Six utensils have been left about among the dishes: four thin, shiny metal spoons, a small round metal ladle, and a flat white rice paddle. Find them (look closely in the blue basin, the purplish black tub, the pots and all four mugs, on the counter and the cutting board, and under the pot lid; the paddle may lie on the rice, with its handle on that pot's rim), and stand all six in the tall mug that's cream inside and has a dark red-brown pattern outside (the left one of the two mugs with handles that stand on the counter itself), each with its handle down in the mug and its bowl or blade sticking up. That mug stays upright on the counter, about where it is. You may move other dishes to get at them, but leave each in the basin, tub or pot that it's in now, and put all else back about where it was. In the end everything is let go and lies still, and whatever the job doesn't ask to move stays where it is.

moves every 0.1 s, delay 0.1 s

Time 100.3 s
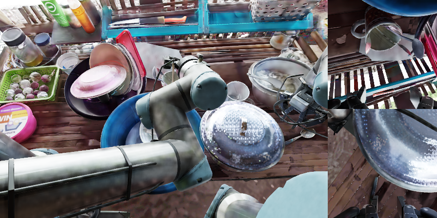C563 R603660316502598482445516582036 L511634368487558580403478500076

R520519484502515495500
R510510491501508497500
R504505495500504499500
R501503498
R500502499
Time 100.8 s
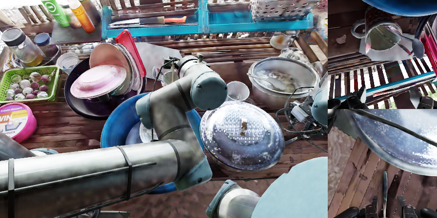C563 R610666311505599484461517591036 L511634368487558580403478500076

hold
hold
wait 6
R500506498
R501511497
R501517496
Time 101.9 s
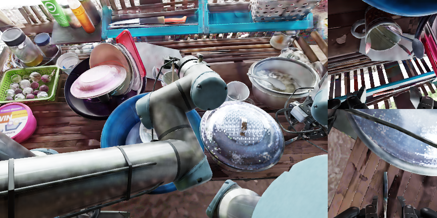C563 R609667311504599483462517591036 L511634368487558580403478500076

R502518496
R502520496
R502521496
R502522496
R502523496500499500500
